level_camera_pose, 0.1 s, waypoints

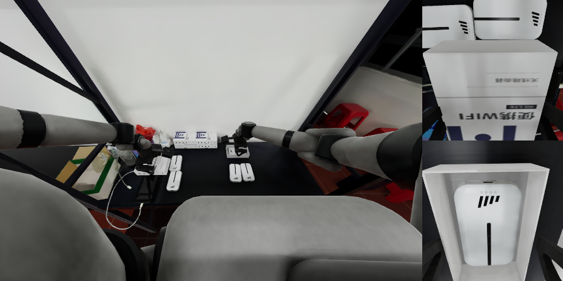R 170 570 483, 2 100 7, 0 -7 100, 89. L -268 484 312, 0 100 1, 1 1 -100, 86. Base. Camera 609, 0 72 70, 100 0 0
R543643371502600507500493600089 L433621328500600501501501400086 B500500500

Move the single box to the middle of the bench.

R543644371502600501500499600090 L433621328500600501501501400080
